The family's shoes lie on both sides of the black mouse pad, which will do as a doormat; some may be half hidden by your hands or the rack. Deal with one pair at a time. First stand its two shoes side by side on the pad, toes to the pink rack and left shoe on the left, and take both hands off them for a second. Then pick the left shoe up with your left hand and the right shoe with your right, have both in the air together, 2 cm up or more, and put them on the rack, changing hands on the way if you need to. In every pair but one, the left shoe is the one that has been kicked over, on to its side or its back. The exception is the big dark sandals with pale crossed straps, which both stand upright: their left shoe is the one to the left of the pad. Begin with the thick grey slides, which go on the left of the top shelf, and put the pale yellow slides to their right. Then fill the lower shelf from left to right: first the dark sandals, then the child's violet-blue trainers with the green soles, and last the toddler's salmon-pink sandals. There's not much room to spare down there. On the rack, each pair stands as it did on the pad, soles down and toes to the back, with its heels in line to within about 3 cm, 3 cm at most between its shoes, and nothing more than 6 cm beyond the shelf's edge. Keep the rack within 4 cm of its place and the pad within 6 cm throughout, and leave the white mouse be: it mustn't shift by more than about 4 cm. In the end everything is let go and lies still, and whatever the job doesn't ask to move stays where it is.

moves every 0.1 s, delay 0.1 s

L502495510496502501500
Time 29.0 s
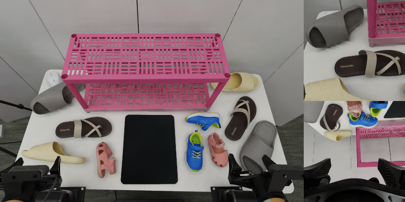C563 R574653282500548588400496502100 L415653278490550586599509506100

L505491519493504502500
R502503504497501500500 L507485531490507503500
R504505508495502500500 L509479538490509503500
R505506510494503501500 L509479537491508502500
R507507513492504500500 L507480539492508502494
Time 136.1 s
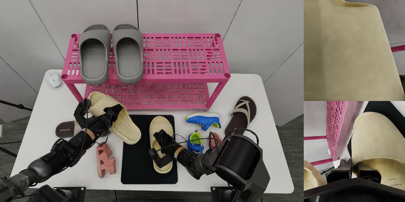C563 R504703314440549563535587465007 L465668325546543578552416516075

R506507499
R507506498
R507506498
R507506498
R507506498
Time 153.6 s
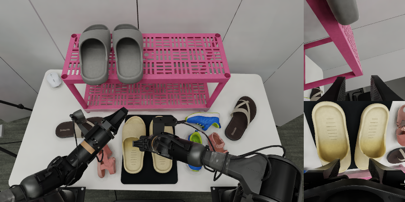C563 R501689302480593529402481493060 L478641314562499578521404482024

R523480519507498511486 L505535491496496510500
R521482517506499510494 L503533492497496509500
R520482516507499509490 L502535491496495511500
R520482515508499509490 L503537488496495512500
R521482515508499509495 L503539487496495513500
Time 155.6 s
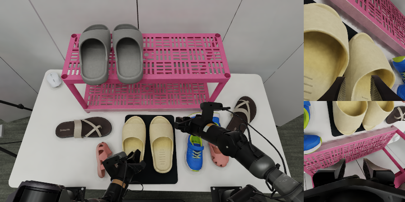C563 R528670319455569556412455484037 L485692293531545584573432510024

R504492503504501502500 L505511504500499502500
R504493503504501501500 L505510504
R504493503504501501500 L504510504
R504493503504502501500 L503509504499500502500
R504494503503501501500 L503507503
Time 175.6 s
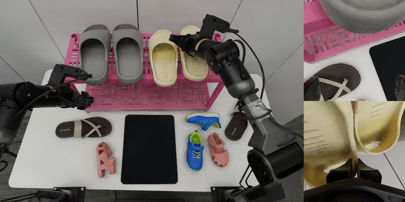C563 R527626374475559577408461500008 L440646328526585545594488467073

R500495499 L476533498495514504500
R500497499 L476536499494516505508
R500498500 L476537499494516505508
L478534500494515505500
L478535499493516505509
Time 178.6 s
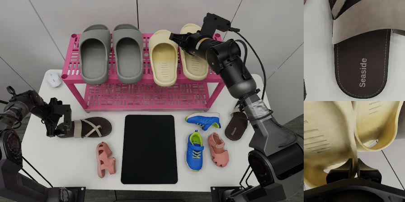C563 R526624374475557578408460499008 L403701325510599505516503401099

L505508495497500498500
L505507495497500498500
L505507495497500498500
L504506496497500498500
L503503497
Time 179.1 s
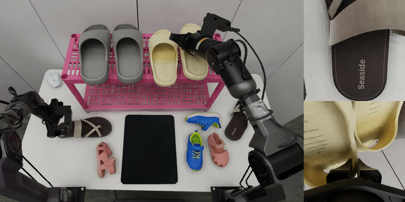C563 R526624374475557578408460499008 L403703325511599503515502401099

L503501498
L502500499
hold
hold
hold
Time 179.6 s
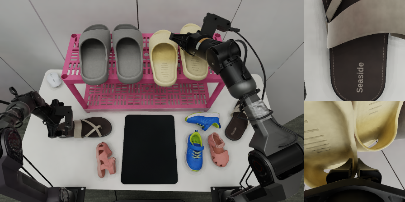C563 R526624374475557578408460499008 L404704324511599503515501401099

hold
hold
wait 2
R502503500502497497492
R504506500503494495492
R505513501505492493492
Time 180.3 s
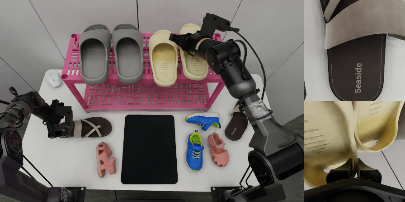C563 R526625374474557578407462497008 L404704324512599502515500401099

R508514501506492494492
R507512500505494496492
R505511500504497498492
R504508499503499500492
R504506499
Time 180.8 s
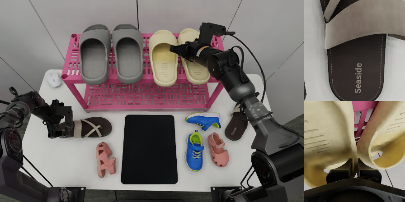C563 R527633374471557577406469487008 L404704324512599502515500401099

R504504499
R504503499
R504504499 L501512501
R504504500 L502523501
R504504500 L503531502
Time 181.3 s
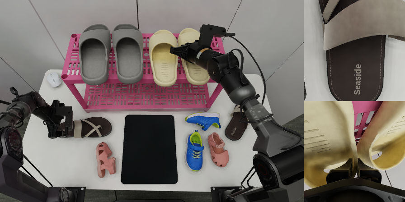C563 R527634374470555578406469485008 L404705324512599501515499401099

R504503499 L503533502
R504504499499501500528 L503529501
R503504500499501500528 L502525500
R502503499499500500519 L501519500
L501516500
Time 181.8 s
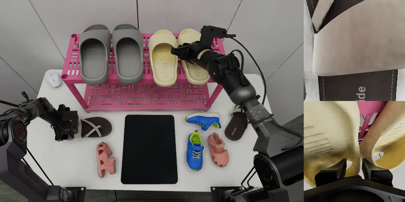C563 R528635374470555578406469486034 L406717324512599501515499401099

R501496494 L501510500
R503492490 L500506499
R505490486 L500503499
R505491484499500499500 L500503499
R508492480497501498500 L500503498
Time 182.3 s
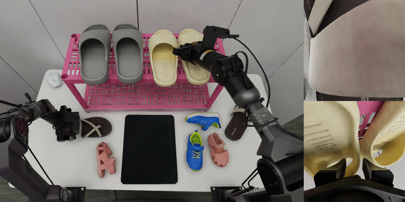C563 R529632372470554579406468486035 L406719325512599502515500401099

R510492477496501498500 L499502498
R513492474496501497500 L500502498501500501460
R514491473496501497500 L500502498500500501460
R518496474494503495500 L500501498500500500460
R522500475492505494500 L500501498499500500460
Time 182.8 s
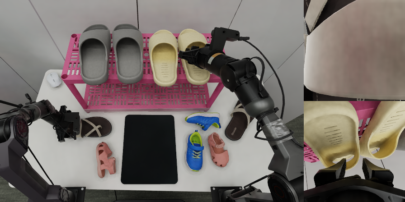C563 R534626362472557578405470488035 L406720325511599503515501401077

R526504476491507493500 L500489497499500500460
R528504475490508493500 L501476497499500500460
R526505478491508493500 L510467493500498500490
R524507481492507493500 L519460492503495501490
R519506486493506494500 L521464493503494501490
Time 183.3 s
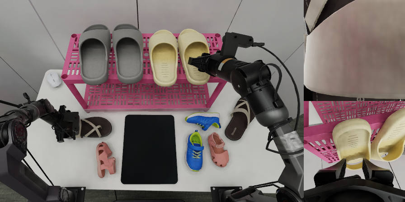C563 R543627353483566573403477498035 L408714323511599502516501401077

R518506486494505494500 L527473494504491501490
R518506486493506494500 L533480495505488501490
R519505486494506495500 L537483496507486501490
R521509485493507494500 L538483501508484501490
R522511485493507494500 L538482507508483501490
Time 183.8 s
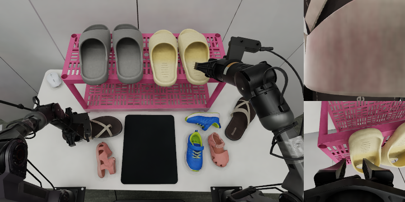C563 R550629348493573568401484507035 L423706317509599507531504405077

R519511487494506494500 L529484509507486501490
R523517485493508493500 L529482508507486500490
R529522482491510491500 L532480507506485500490
R525518485492509493500 L525482507506487500490
R526522486493509492496 L525479504505487500490
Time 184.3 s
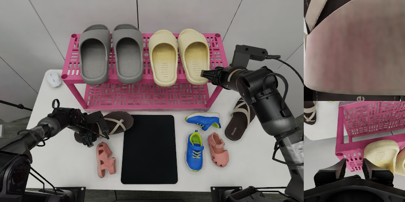C563 R558635342506579562402494517035 L437703316505599512549508413077

R528526486493509492500 L528476502505487499490
R525525487494509492500 L526476502505488499490
R525527489494509492500 L527476498505487499490
R526530489494509492500 L530476495505486499490
R523527491495508493500 L527478497505488499490
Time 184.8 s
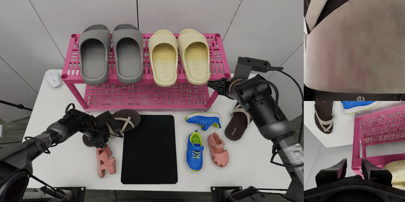C563 R566645338518582554403504526031 L446699312502599513560509421077

R523527493496508493500 L528480494505487499490
R524529494496508493500 L531482491505486499490
R521526495497507494500 L528483492505488498490
R521528495496507493500 L529485490505487498490
R522532495495507492500 L532487487505486498490
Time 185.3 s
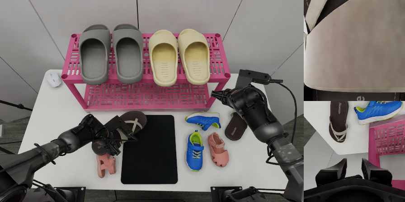C563 R575656334530583546407514535031 L456697304497599514572512432077

R520530496495507493500 L530488490505487497490
R521531496495507493500 L532491489505486497490
R522533496495507493500 L534494487505485497490
R521531495495506493500 L533495488504486498490
R522532495495506493500 L534500489503484497490
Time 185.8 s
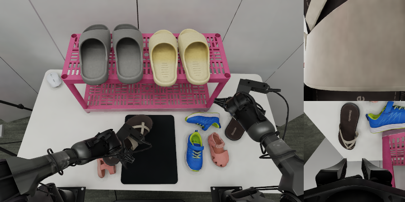C563 R583668331541583538412524541031 L467697296495599516583513446077

R523534496495507493500 L536505489503482497490
R521530497495506493500 L532505492503483497490
R522532497495506493500 L529511498503483495490
R524534496495506493500 L527517503503482494490
R521530496496505494500 L524516505503484494490
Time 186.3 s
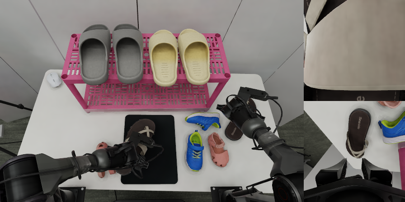C563 R591681329550582530418533546031 L476703289490598515593514467077

R521529497496504495500 L521513509502484492490
R520527498496504495500 L518509512502485491490
R520526498496504495500 L515507513502486491490
R515519498497503496500 L513503511502489492490
R512516499498502497500 L509500510501491493490
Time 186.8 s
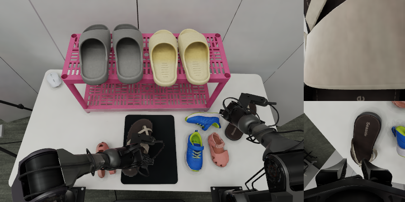C563 R598692329555580524422539549031 L480711290493599514598509485077

R511515499498501497500 L505498509500492494490
R511515499498501498500 L503497508500492495490
R510513498498501498500 L503496507500493496490
R509512498498501498500 L504496507501494496490
R508511498498501498500 L504496508501495495490
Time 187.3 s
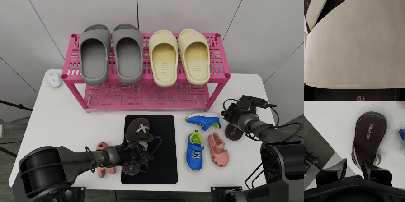C563 R602697329556580523423540550031 L480712291495599512600505495077

R508511498498501498500 L504496508501495495490
R508510498498501498500 L505495508501494495490
R507509498498501498500 L506494507501496496490
R505506498498501498500 L506493507502497496490
R504504497498501498500 L506493507502498496490
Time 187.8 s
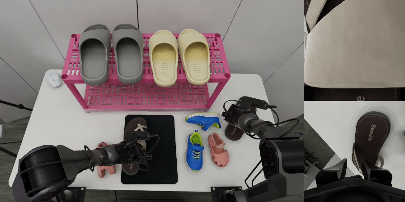C563 R604699329556580522423540550031 L479713291496599510600504499077

R503503497498501498500 L506493507502498497490
R503503497498501498500 L507493507502498497490
R503503497498500498500 L507493506502499497490
R503502498 L507493506502499497490
R503501498 L506495505
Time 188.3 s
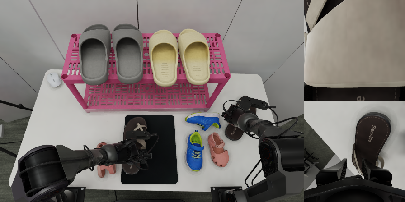C563 R604700329556580522423541549031 L479712292497599511600503501077

R502500498 L504497503
R502500498 L502499501
R502500498
hold
hold
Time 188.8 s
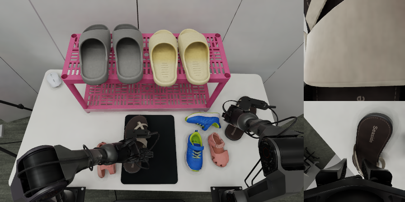C563 R604700329557579521424542549031 L481711293499599512600501501077

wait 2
R507509503
R514518505
R516523508
R514525510
R511521510
R509518510
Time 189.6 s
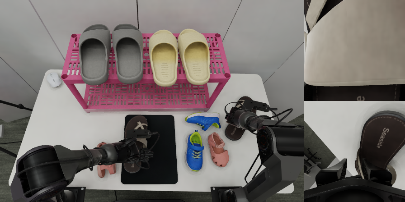C563 R612709329559579519425544549031 L481711293499599512600501502077

R506514509
R504511510
R501506509
R499502509
R498500508
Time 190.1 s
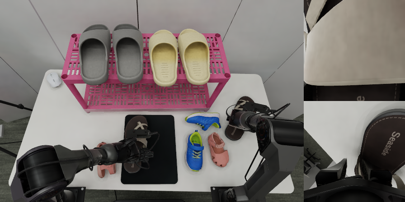C563 R614713330559579519425544549031 L481711293499599512600501502077

R497499508
R497499507
R497499507
R498500506502500501468
R499500504501500500468
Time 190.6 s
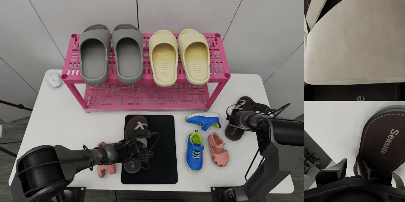C563 R614713331558579520424543549023 L481711293499599512600501502077

R499500502501500500484
R499500501500500500493
R499500501501501500494
R499500501501501500494
hold
hold
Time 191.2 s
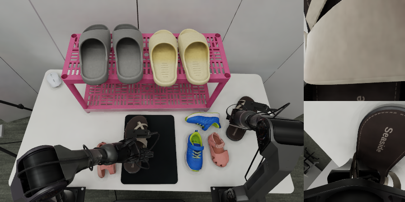C563 R614713331558579520424543548005 L481711293499599512600501502077

R500488500
R501476501
R497462502502500500495
R495453502502499500495
R495454501502499499496
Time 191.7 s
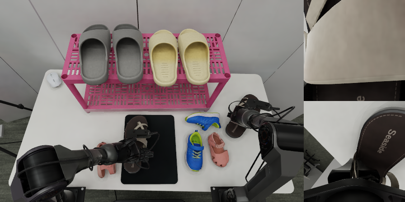C563 R613707332556580521424540552005 L481711293499599512600501502077

R492455500502499499496 L501502500501499499490
R489455499503499500496 L501504499503498498490
R486453499504498500496 L502506499504498497490
R490465499502498500496 L499506497502499498490
R489465499503497500496 L498508496501499499490
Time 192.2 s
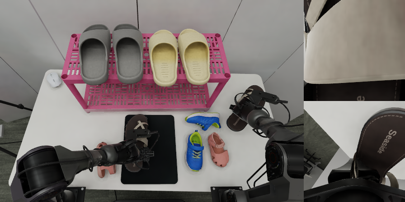C563 R609691334555579525425535555004 L482712294502599516600497504077

R488461499504497501496 L498510495501499500490
R485454499505497501496 L498512495502499500490
R489464499503497500496 L497511495
R488465498503497501496 L495513495
R487462497504497501496 L495514495
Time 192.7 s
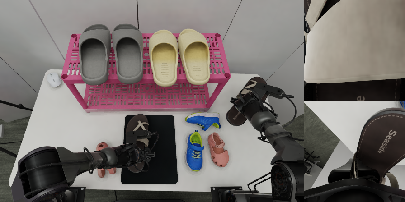C563 R604678334554579530424530558004 L483713294505598519600494506077

R484455497506496502496 L494515495499500502490
R488464497505496501496 L494513494
R487464496505496502496 L494512494
R485462495505496502496 L494512494498501503490
R482456495506495503496 L494513495498501503490
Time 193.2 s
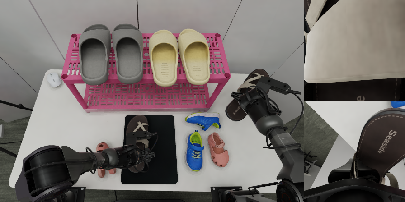C563 R599665334550578536422522559004 L484716294506598520600493507077

R487465496505495501496 L493511495498501503490
R486466494505494502496 L493509495499501502490
R484463492506494503496 L493508495
R479457491508493504496 L493508495499501503490
R485466493507494502496 L493507495498501503490
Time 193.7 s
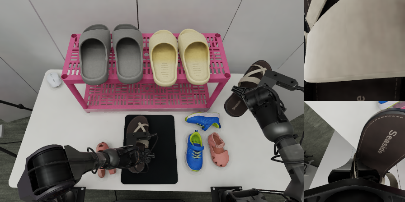C563 R591650332544578545420512559004 L484717294506598520600492506077

R482470488507492503496 L493507495498501503490
R478471484508489504496 L494506495498500503490
R474468481510488505496 L496504497
R473477475509486505496 L498502498
R473487468506484505496 L498502498
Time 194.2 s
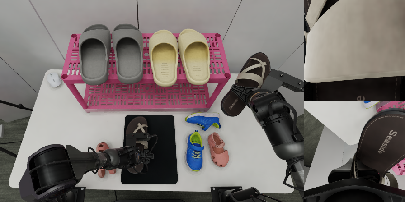C563 R583640328535575556415500552004 L483718293505598519600494505077

R474496464504483505496 L498502498
R477507463501482503496 L499501499500499500523
R481515464499482501496 L499501499500499500523
R483521464498482500496 L498501499500499501518
R488515475499486499496 L492503499
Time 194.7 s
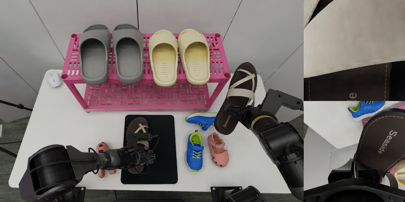C563 R574641314517575564407491535004 L485718293507598519600492504097

R488519480497487498496 L492503499499499503500
R486525483495486497496 L492503499
R483532481493485496496 L493503499
R487523486496487497496 L494502498
R484523492496489495496 L496495497
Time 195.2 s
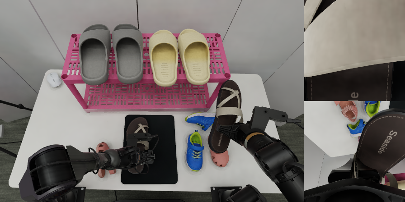C563 R568653304508581558402496520004 L484718293506598519600493505098

R479526497496489494496 L497487497
R475531499495489493496 L500480497
R482523502496492494496 L506480499501501497500
R479522504497492493496 L510472500502502496500
R475524505498492492496 L512465499503502495500
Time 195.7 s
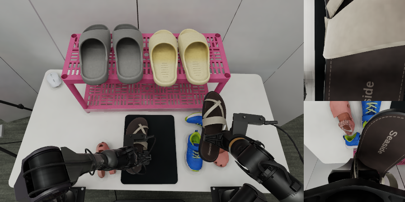C563 R561663303509585552401503512004 L478715290498599517600501508099

R470530506498491491496 L514458499504503495500
R478522505499493494496 L517465501504503494500
R478522504499493493496 L512467505507504496476
R475525503499493492496 L506468507510505499476
R470529503499492490496 L501465509512505502488
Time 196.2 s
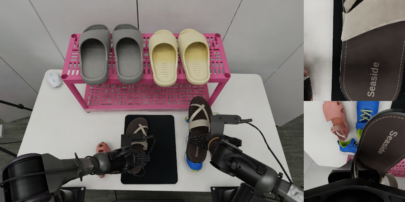C563 R552673304514586549401513507004 L476706288495598519600504507082

R478522502499493493496 L505471509510504500500
R478522501500493493496 L502475511510504500471
R475524501500493492496 L499477513511505501471
R470529501500493491496 L494477515513505503485
R477519502501494494496 L498482511510504501500
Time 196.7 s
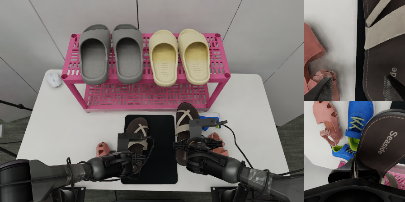C563 R542685304523585547403525501004 L470699291485594530599515504048

R477519502501494494496 L496483511510504502493
R476522501501495492496 L494483511510505502493
R474525500501494492496 L492482512510505503500
R478520500501494494496 L496484511509505501500
R482516500501495495496 L499485510508504500500
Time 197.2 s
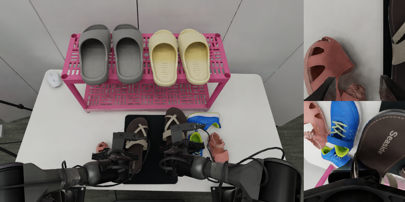C563 R532695304529583549406534497004 L462695294475588541597526504041

R485513501501495495496 L501487508507504500500
R487511500501496495496 L502488507506504499500
R490509500501496496496 L504489507505504498500
R492507500501496496496 L506489506505504497500
R494505501501496496496 L507489506505504497500
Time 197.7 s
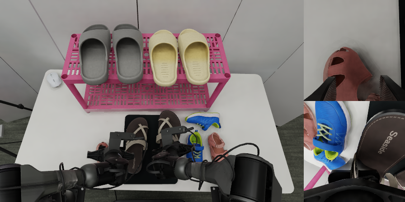C563 R526701304531581550408539496004 L458693296470583547595532504041

R494505501500496496496 L507490505504504497500
R495504501500496496496 L507491505504503497500
R495504500500496496496 L507491505504503497500
R496502500501496497496 L508491505503503496500
R498500501501497497496 L510492504502503495500
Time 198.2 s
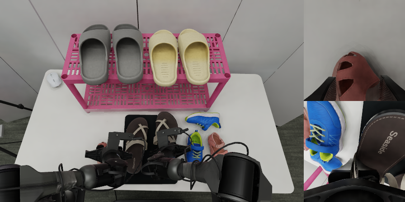C563 R524704304533580550409541494004 L455692297467580550593535504041

R500498501501497498496 L511493504502503495500
R501498501500497498496 L512493504502504495500
R502497501500497498496 L512493503502503495500
R502497501500497498496 L512493503502503495500
R502498501500497498496 L511495503501503495500
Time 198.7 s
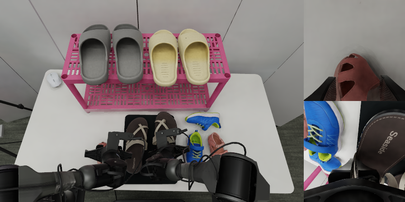C563 R523705304533579551409541494004 L456691297468580551594535504041

R502498501 L509496502501502496500
R502498500 L508497502500502497500
R502499499 L506499501
R502499499 L504500501
L502500500
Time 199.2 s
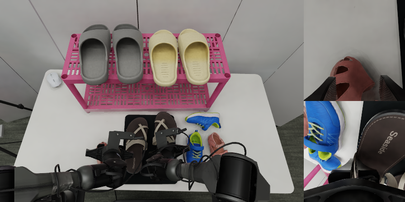C563 R523705304533579552410542492004 L457690298472581552595532502041

hold
hold
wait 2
R500505497499497500496
R499510495498493501496
R497517494497492502496
